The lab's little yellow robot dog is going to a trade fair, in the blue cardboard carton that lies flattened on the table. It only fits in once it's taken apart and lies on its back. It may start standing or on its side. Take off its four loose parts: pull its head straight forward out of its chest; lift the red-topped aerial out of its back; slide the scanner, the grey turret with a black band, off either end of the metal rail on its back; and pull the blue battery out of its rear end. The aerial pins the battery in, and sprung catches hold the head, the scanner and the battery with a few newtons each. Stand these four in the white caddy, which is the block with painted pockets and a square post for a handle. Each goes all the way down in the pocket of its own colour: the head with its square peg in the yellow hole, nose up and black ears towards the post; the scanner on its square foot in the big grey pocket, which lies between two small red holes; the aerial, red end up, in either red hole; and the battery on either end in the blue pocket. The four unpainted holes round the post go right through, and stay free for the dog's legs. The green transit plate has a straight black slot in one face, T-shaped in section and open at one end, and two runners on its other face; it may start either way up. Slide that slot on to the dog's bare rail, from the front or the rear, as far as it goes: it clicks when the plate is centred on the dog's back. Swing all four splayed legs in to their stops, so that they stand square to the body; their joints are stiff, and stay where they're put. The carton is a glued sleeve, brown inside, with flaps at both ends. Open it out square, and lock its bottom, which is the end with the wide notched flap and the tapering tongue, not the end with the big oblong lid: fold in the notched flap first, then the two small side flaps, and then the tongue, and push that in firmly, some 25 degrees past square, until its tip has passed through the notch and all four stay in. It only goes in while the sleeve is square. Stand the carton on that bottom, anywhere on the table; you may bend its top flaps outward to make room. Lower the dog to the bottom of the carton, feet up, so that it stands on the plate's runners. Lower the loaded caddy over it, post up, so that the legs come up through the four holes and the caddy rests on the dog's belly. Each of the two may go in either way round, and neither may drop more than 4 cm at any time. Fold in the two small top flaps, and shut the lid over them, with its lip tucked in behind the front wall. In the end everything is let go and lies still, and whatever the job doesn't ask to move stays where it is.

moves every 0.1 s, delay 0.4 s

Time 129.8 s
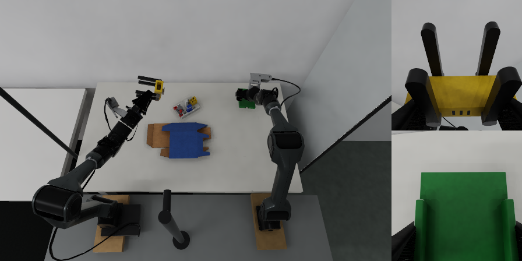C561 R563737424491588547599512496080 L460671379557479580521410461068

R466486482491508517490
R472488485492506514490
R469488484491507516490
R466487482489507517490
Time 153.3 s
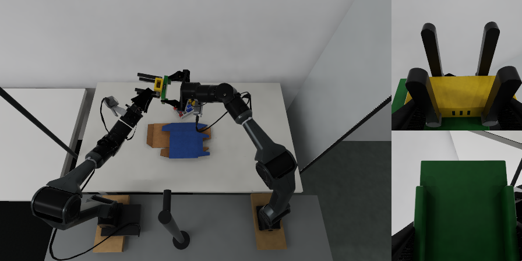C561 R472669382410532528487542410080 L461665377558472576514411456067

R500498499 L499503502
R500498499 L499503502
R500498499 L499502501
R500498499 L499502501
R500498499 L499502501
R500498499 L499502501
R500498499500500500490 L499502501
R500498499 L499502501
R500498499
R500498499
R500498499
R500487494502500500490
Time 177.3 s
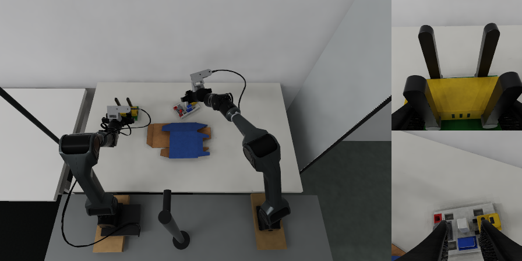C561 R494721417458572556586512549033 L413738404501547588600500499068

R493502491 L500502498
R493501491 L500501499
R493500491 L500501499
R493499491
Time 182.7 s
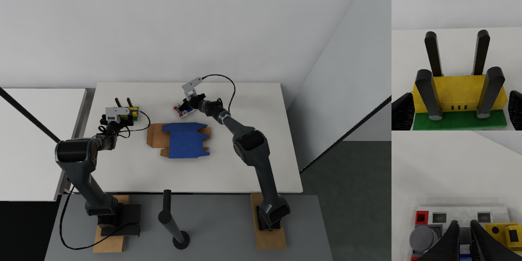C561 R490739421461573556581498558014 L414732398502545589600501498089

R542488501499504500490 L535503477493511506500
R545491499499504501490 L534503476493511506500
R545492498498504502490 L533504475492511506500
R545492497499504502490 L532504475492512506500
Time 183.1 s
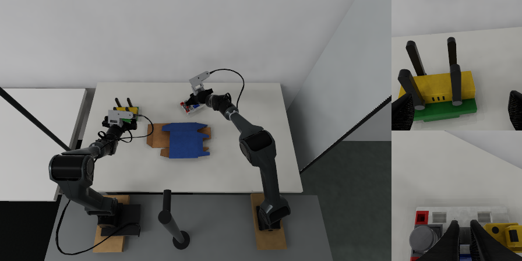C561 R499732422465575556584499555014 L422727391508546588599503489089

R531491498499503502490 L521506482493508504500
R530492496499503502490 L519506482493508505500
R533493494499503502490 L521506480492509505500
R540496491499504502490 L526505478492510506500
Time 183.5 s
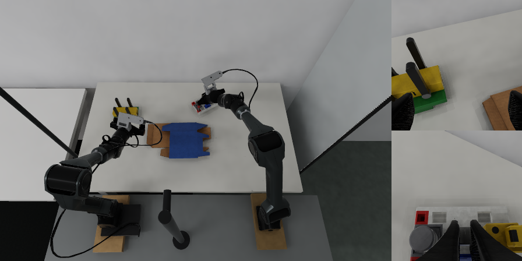C561 R514732422467576556586499552014 L434725385517550585597509475089

R530496493499503503490 L518506484493507504500
R530496493499504503490 L516504486493507505500
R532496491499504503490 L518503485492509505500
R539496489499505503490 L522503482491511506500
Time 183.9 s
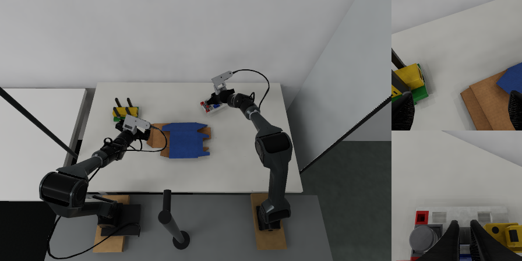C561 R525731421469577556587498550014 L441724379523555580593512465089

R543498487499505503490 L521504482490512506500
R543499485499506504490 L518505483490512507500
R541501483499505504490 L517506484490512507500
R538505481499505504490 L516507484489513508500
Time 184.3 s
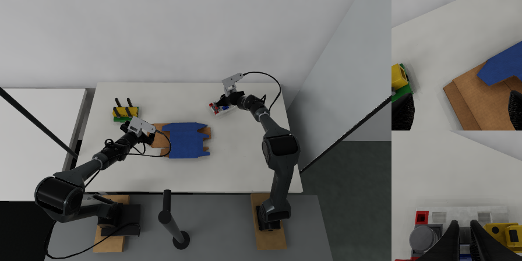C561 R536731418471577557588498547014 L447723374527560575588515456089

R536508479498505504490 L516507484488514507500
R529510481498504505490 L514508485489514506500
R522516482498503505490 L515509484488516507500
R516521483498501506490 L515511483487517508500
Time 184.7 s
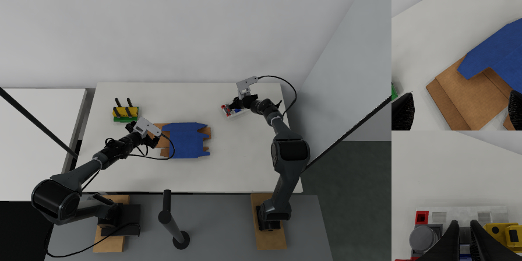C561 R551731414474576560591498542014 L453722370532567567581517444089

R507518487498500506490 L511513485488513506500
R499516493499499506490 L510517484487514507500
R493517497500499507490 L510518484486517507500
R490518497499498507490 L510518483485520508500
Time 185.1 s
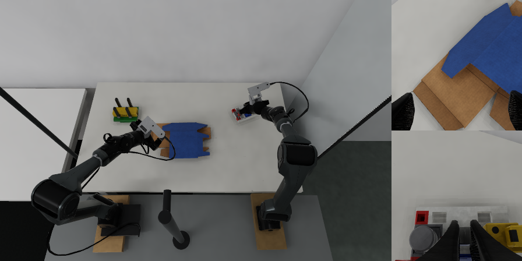C561 R563734409478576562593496537014 L458720367537573557570518431089

R489519496498498508490 L509519482484522507500
R487515495497498509490 L508519481484522506500
R485511495498497509490 L507520480484523506500
R484509495497496509490 L506519479484524504500
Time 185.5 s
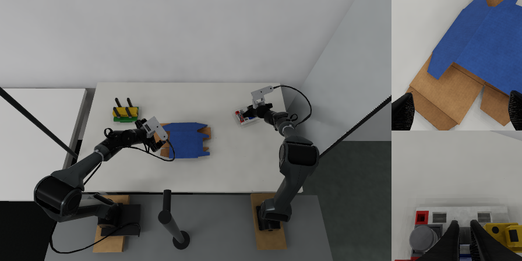C561 R567737409481574565593492535014 L461721365540579546556519419089

R484509494497496509490 L505519478484523503500
R484509494497496509490 L505516479485517501500
R484509494497496509490 L505514477486514500500
R484509494496496509490 L505512475486514499500
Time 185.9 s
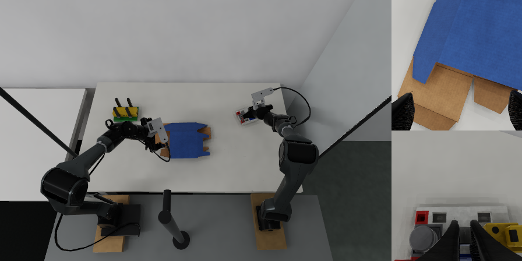C561 R568739409483573566594491534014 L462723363542586530534516407089

R484508493497496508490 L506511473486515499500
R484507493497495507490 L506510473486514499500
R484506494498495505490 L506509476487510498500
R485505494498495504490 L505508478487506498500
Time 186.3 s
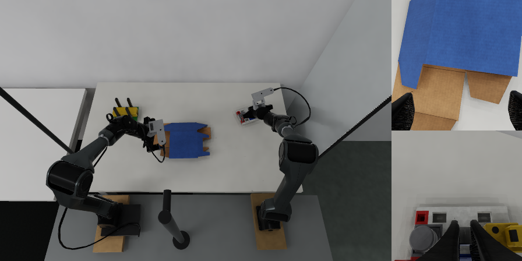C561 R568739410483573566594492533014 L462726362543588519517513402089

R489504495499496502490 L505508479487504498500
R492503496499497501490 L505507479487503498500
R495502497 L505507480488502498500
R497502498 L505508480488502498500
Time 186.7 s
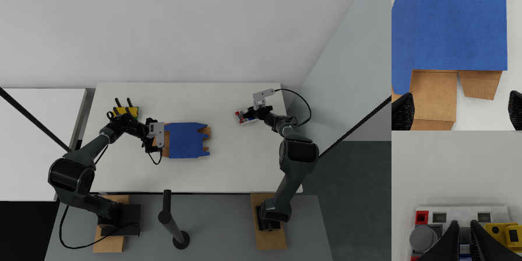C561 R567740409479573566594498533014 L462726360543589513506512401089

R497502498 L504506482489502498500
R498502498 L503505485491502499500
R498502498 L501503489494502499500
R498502499 L501501493497501500500
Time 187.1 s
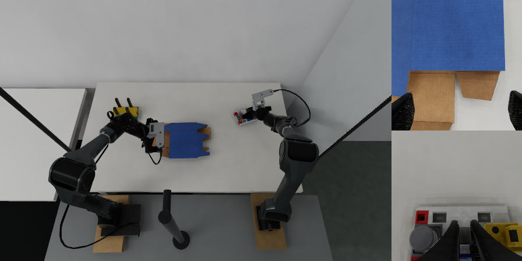C561 R566740409477572565594499535014 L463727359544589510505509401089

R498501499 L500500496
R498501499 L500500498
R498501499
R498501499
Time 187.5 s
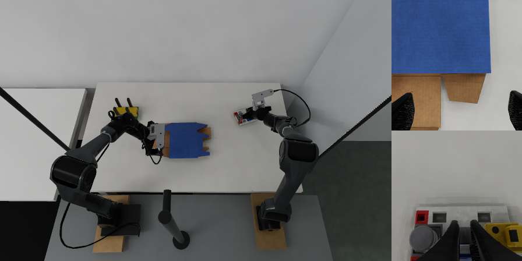C561 R566740409477572565594499535014 L464728356545589503504502400089

R498501499
R498501499
hold
hold
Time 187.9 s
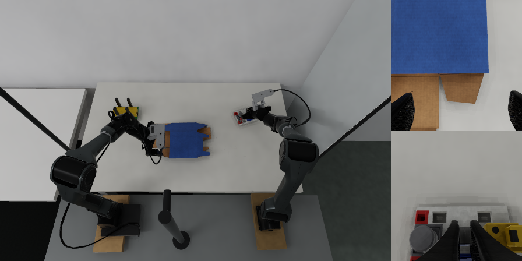C561 R566740409477572565594499535014 L464728356545589502504501400089

R499501499500500500515 L500515497498501501500
R499501499500500500515 L500530494496501501500
R500500500500500500512 L501542493495502502500
R507493506 L503534497497501501500
R509492507502503500500 L505533500500502501500
R508492506502503500500 L507536501
R510478505504503500500 L508531505503502500500
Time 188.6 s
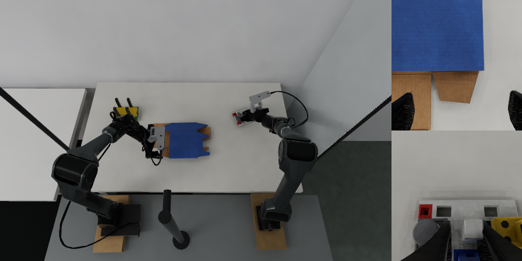C561 R563743407474574562593500538027 L463733353544590498503496400089

R512464504505503499500 L508523509504501499500
R512451503506503499500 L508514512505500499500
R509454503506502499500 L506510509504500499500
R497464494503500500500 L504506507503501499460
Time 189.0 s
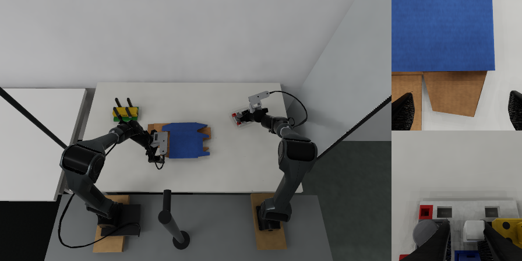C561 R563743406474574562592500538028 L464745353543590497503495400089

R487471485500498500500 L502503507501501500460
R479474479498497500500 L501501508501502500460
R482480481498497500500 L501500508501501500460
R481489483502502493500 L500500507500501500460
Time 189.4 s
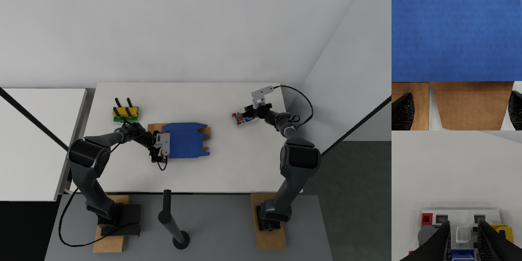C561 R564732406474572564592498539028 L466750357544590500504499400082

R480497484506507486500 L500502506499502501471
R481498492512508482500 L501506500497503501488
R484495502518507482500 L500505501497503501500
R485490515522504486500 L499505502498503501500
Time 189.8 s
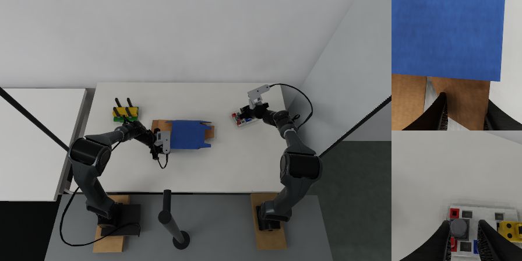C561 R556726399470574560589500546028 L466749361545589504505502400020

R483486523525501490500 L499505503498502501500
R482482528525498494473 L498505502
R486483526521498498473 L498505501
R478484526521494500486 L498505500
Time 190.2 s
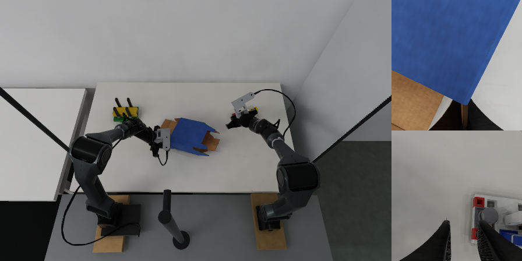C561 R546730391482576562587483547028 L467749363545589502504501400002

R466483527522488504500 L498505500
R456480529523484507500 L498505500
R452477527521481512500 L498505500
R447473524519478515500 L498504500
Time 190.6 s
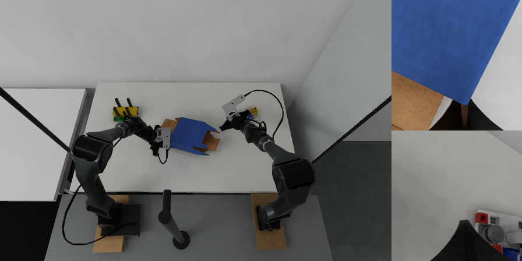C561 R540731394486570570583470547000 L467749363546589501503500400002

R448469520517477519500 L498504499500500502528
R452468516514475521500 L498504499500500502528
R461467510509475523500 L498502499500501501519
R467462506506475524500 L501496499
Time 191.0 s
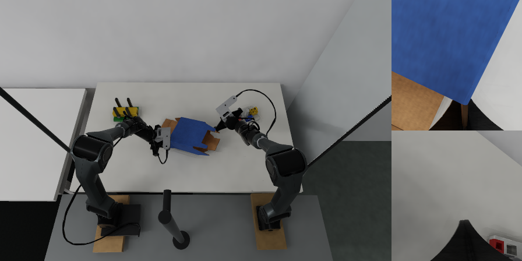C561 R532735400476563574577466554000 L467749363546589501502500400002

R477455500503474524500 L502495500
R485453495501475523500 L502495500
R488458491500480520500 L502496500
R488466483498483516500 L502496500
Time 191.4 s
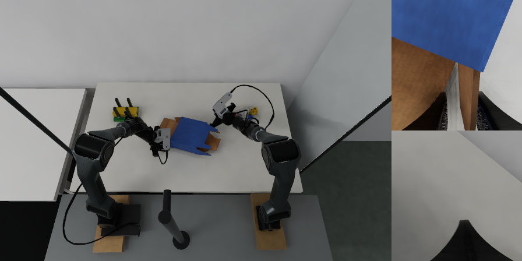C561 R523735406455555570570472566000 L466751363543590500503498400029

R487472478496484514500 L502496500
R487474478495485513500 L502496500
R488475479495487513500 L501497500
R488475480495488513500 L501498501
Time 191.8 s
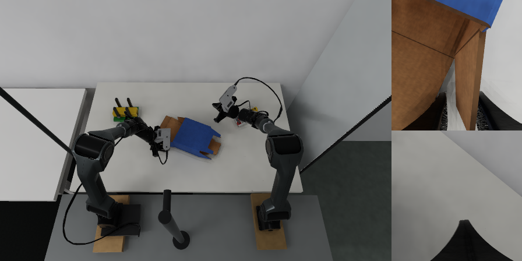C561 R523729408437549561561482578000 L466751363543590500503498400029

R489476481496489512500
R489476481496489512500
R490477481496489512500
R490477484497491512500
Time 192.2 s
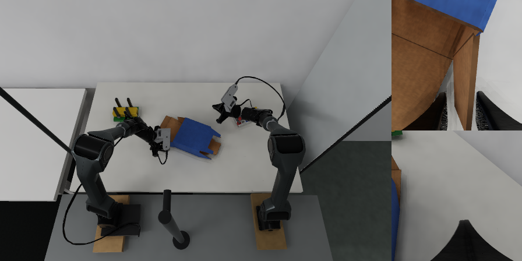C561 R522728405431550552554489584000 L466751363544590499502499400029

R490478487498493511500
R489478489499494511500
R489478490499495511500
R489478490499495511500
